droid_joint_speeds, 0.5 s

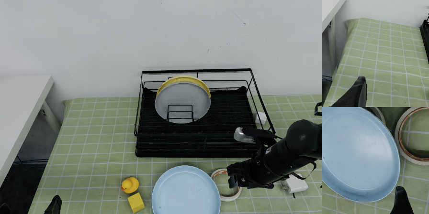R joints 22 95 -42 29 32 -5, 255 -136 126, 8 34 -94, 5 -94 -34, 39. L joints 0 1 2 3 22 -15, 175 303 226, 92 2 -38, 7 -99 13, 100. Camera 23 31 669, 67 3 -74, -1 -100 -5

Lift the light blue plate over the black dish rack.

[0.20, 0.02, 0.17, 0.20, -0.34, 0.11, 0.62, 0.00, 0.00, 0.00, 0.00, 0.00, 0.00, 0.00]
